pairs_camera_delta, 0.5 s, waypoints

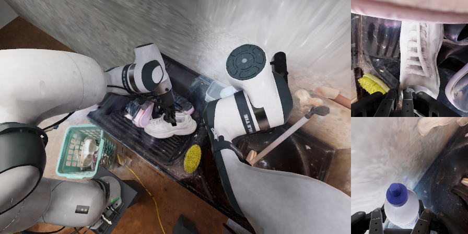R 282 -115 613, 44 -4 89, 7 100 0, 58. L -6 27 750, 27 76 59, 13 -64 76, 10. Camera 1572, 1 -35 -94

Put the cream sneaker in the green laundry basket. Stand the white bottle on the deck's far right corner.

R: position x=+13 y=+44 z=-56 rotation rx=-6.7 ry=+4.7 rz=-3.3 grip=-40 | L: position x=+41 y=-25 z=-65 rotation rx=+6.4 ry=-1.8 rz=+0.6 grip=-10
